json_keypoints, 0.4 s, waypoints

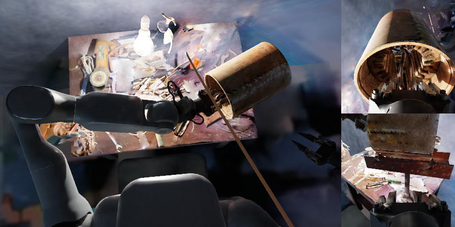R 217 -510 335, 64 56 -53, 66 -75 0, 39. L 389 -265 375, 34 -81 -48, -92 -38 -1, 35. Camera 105 -43 1339, 24 -2 -97, -10 -100 0
{"right": {"points": [139.8, -576.6, 398.6, 197.2, -487.3, 335.2, 236.1, -531.9, 335.3]}, "left": {"points": [348.4, -167.7, 432.2, 364.0, -275.5, 374.7, 414.6, -254.6, 375.3]}}

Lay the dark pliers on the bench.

{"right": {"points": [139.1, -576.8, 399.2, 196.1, -487.3, 335.6, 235.8, -532.8, 335.8]}, "left": {"points": [346.5, -170.3, 436.4, 377.6, -272.5, 380.9, 396.2, -265.1, 381.2]}}
